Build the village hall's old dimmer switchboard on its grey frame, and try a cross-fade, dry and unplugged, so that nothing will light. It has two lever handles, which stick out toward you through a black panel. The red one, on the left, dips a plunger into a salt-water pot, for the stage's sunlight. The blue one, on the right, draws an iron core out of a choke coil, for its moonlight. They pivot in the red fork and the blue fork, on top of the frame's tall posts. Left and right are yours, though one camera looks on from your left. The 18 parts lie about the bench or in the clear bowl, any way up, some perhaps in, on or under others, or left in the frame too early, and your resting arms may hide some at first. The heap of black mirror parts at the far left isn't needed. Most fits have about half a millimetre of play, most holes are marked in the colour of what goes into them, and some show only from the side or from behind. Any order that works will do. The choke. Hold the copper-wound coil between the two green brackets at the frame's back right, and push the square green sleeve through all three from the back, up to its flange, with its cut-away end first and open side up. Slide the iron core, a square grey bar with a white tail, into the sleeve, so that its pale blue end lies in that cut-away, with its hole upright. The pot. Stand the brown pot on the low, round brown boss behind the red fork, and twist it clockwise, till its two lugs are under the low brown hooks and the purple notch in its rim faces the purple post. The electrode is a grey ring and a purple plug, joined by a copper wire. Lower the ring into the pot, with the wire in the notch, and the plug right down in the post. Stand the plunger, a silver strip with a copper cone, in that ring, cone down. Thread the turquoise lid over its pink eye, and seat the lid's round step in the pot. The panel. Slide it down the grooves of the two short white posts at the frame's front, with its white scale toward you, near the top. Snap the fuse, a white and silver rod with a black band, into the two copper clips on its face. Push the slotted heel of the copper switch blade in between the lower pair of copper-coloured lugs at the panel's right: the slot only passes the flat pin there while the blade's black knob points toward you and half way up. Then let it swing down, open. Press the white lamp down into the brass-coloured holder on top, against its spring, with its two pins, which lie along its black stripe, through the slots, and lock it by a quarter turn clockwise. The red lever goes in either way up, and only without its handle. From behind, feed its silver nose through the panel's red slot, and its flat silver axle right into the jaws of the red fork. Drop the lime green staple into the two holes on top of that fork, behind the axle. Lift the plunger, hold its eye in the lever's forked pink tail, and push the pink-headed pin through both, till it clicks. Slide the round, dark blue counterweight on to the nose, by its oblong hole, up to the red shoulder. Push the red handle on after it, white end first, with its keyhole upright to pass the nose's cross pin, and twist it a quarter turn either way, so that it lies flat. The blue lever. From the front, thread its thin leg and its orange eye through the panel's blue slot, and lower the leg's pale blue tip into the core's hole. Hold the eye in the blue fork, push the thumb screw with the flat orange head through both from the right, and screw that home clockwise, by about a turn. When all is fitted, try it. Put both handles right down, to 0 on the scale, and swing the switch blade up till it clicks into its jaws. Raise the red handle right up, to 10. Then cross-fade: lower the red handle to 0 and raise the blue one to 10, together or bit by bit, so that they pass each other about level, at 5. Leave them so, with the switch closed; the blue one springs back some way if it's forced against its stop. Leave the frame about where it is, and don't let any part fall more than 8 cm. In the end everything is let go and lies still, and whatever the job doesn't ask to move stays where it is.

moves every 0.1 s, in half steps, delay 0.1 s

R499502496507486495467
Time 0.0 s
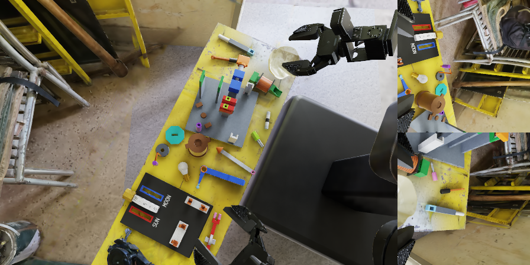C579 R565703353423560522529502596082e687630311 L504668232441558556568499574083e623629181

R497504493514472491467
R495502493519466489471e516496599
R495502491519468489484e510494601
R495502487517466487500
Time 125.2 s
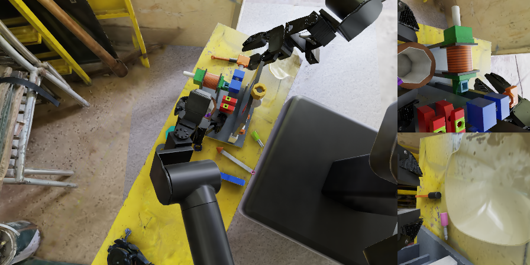C579 R537717356434574508484497401036e651632381 L507702311529571565591500459066e521632195

R500510500
R501512504506500498500
R501512504
R500506500
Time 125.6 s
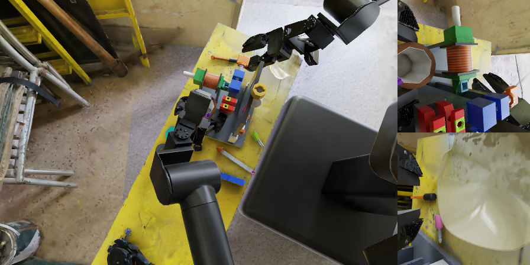C579 R537719356434575510484499401036e650634380 L507702311529571565591500459066e521632195

hold
hold
hold
hold
L498500501501500497490
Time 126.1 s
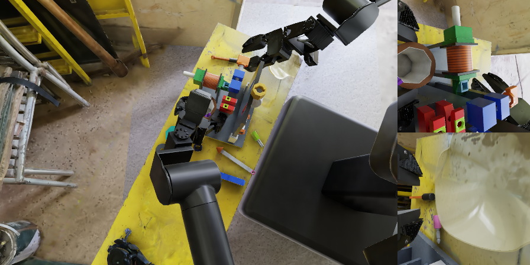C579 R537720356434575511484500401036e650634380 L507702311529571565591500459066e521632195

L495500504
L497506503
L501508504
L503510501
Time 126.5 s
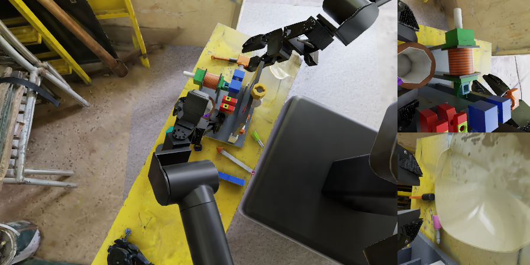C579 R537720356434575511484500401036e650634380 L506702311529570565591500460066e521632196

L504512500
L505510502
L505510502
L503510503
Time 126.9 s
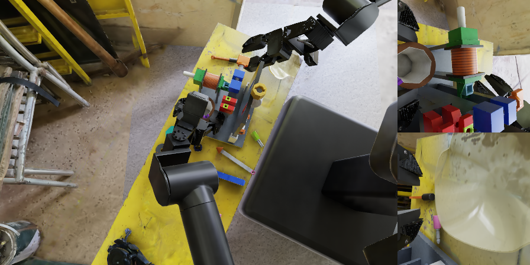C579 R537720356434575511484500401036e650634380 L506704311529570565591500460066e522632196

L503510503
L503506503
L504504500
hold
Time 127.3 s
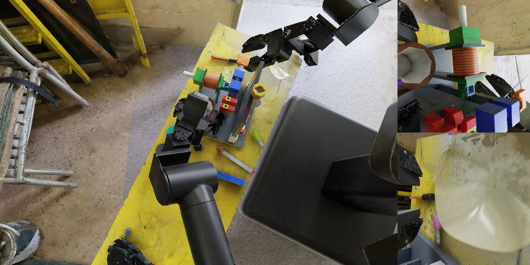C579 R537720356434575511484500401036e650634380 L506705311529570565591500459066e522633197

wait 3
L503502501500510500490
L504502500500520500490
L502500499500524500490
L502500499500522500490
L503500501500522500490
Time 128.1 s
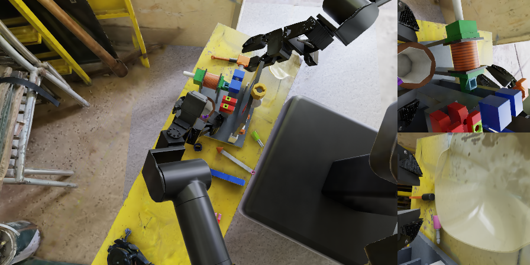C579 R537720356434575511484500401036e650634380 L507706311537570561585500448066e520633200

L503500501500524500490
L502500499500524500490
L502500499500522500490
L502500499500522500490
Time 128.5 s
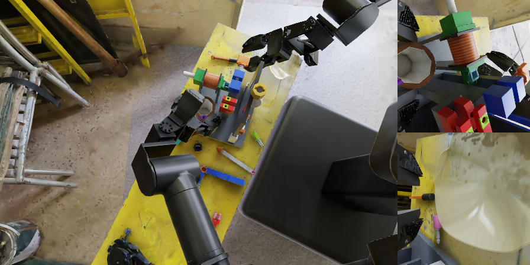C579 R537720356434575511484500401036e650634380 L507706311547570554576500435066e518633206

L503500501500524500490
L503500501500524500490
L502500499500524500490
L502500499500524500490
